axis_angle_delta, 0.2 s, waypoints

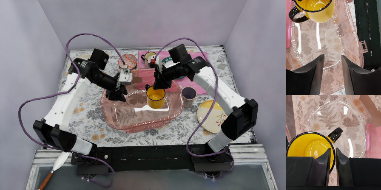R 272 -26 259, 6 80 -60, 98 -14 -10, 7. L 204 109 288, -8 -76 -64, -100 9 3, 32. Camera -208 18 982, 51 1 -86, -1 -100 -2

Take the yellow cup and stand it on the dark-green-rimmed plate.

right position: 0.0 -0.2 0.2; rotation: 0.06 -0.92 -0.38 0.5; gripper: 0.0
left position: 0.1 -0.1 0.8; rotation: -0.69 -0.72 -0.05 2.1; gripper: 3.2
